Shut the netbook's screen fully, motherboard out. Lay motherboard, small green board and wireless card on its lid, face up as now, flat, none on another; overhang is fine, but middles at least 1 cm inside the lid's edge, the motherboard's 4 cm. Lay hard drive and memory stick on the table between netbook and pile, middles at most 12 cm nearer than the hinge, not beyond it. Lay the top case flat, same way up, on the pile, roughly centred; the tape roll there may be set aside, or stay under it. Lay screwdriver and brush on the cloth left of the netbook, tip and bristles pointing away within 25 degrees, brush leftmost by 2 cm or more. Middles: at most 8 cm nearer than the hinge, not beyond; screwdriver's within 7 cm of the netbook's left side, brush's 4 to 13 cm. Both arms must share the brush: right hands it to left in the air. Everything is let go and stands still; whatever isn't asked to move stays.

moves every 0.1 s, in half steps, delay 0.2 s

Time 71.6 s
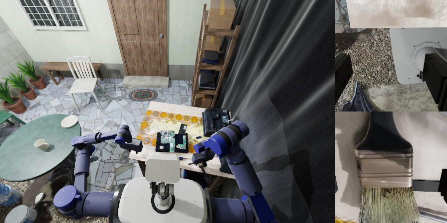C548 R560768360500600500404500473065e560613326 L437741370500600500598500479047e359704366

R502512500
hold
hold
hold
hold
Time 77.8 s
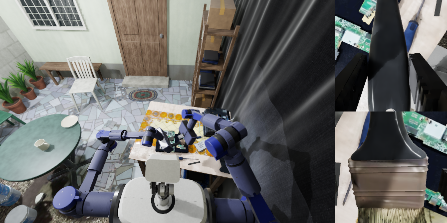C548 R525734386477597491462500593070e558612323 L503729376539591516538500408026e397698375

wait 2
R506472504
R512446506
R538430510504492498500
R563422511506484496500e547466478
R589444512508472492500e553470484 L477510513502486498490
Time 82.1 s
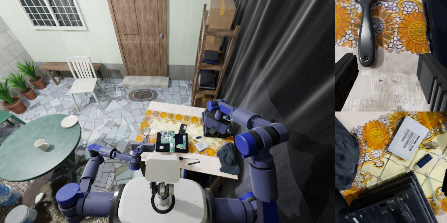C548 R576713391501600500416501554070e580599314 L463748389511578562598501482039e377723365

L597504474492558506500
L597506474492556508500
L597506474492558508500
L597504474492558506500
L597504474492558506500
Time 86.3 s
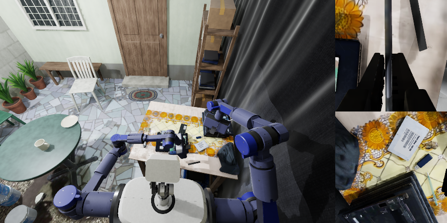C548 R576713391501600500416501554070e580599314 L527747378542591507517499402005e412704371

L405500574500444500497
L405502574500442502497
L405502572502444502497
L405502572502444500497
L403502574500442500497
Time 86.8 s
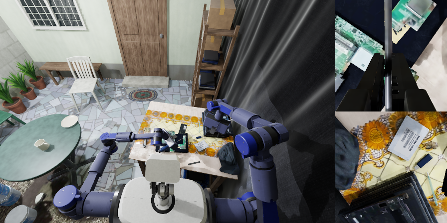C548 R576713391501600500416501554070e580599314 L505748395533591526562500421005e397705373

L403502572500444500497
L405502572500444500497
L405502572500442500497
L403502572500442502497
L416522561500450502497
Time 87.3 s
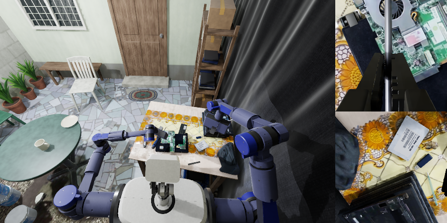C548 R576713391501600500416501554070e580599314 L479748414515591540594500465005e386707372

L430544553500456500497
L459574530500476500497
L484596509
L496580498
L498554500
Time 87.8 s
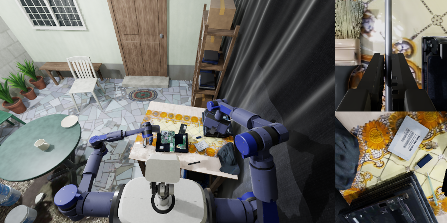C548 R576713391501600500416501554070e580599314 L465764425502591542600500494005e382712370

L500532500
L500522498
L500512500
hold
hold
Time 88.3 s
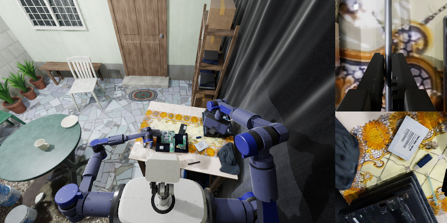C548 R576713391501600500416501554070e580599314 L465771425503591542600500495005e381717368

hold
L500498500500500500523
L500500500500500500523
L500500500500500500514
hold
hold
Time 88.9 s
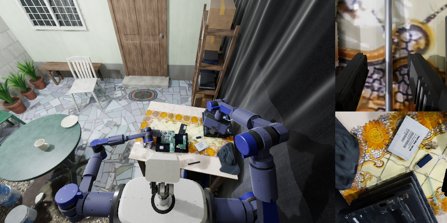C548 R576713391501600500416501554070e580599314 L465771425503591542600500495026e381717369

hold
L500476488
L497452478
L494432456
L488424438
L481430423
L474440413
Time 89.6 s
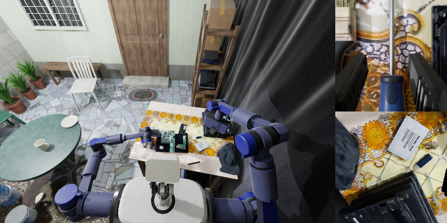C548 R576713391501600500416501554070e580599314 L463758416502591542600500495026e379714369

L472444409
L472444411
L474444413
L477446415
L481460433
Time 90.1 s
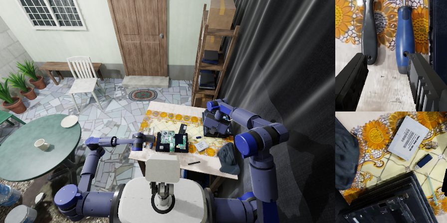C548 R576713391501600500416501554070e580599314 L456743392502591542600500496026e376711370

L486468449
L493484474
L500496494e496484504
Le494484502
hold
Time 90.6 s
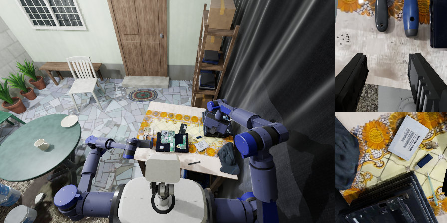C548 R576713391501600500416501554070e580599314 L453736381503591542600499495026e377709371

hold
hold
hold
hold
hold
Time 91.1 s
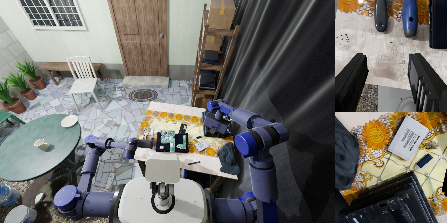C548 R576713391501600500416501554070e580599314 L453736381502591542600500495026e376707371

hold
hold
hold
hold
hold
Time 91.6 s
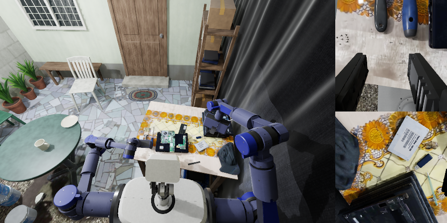C548 R576713391501600500416501554070e580599314 L453736381502591542600500495026e376707371

hold
hold
hold
hold
hold
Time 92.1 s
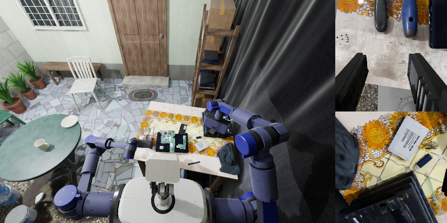C548 R576713391501600500416501554070e580599314 L453736381502591542600500495026e376707371

done
